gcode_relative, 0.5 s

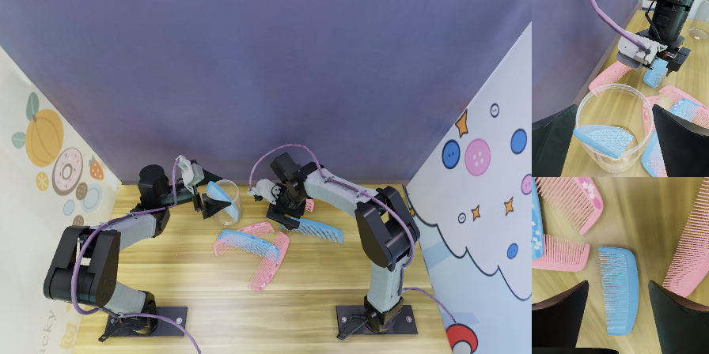R 293 -91 47, 6 25 -97, 96 -28 -1, 68. L 323 112 163, 33 -94 -9, -94 -33 1, 85. Camera -143 2 951, 55 -1 -84, -1 -100 1

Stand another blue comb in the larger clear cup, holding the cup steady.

T1 G91 G1 X-0.2 Y0.1 Z-2.0 A-0.1 B-0.1 C-0.3 S68.7
T2 G91 G1 X0.0 Y0.0 Z0.0 A0.0 B0.0 C0.0 S73.0
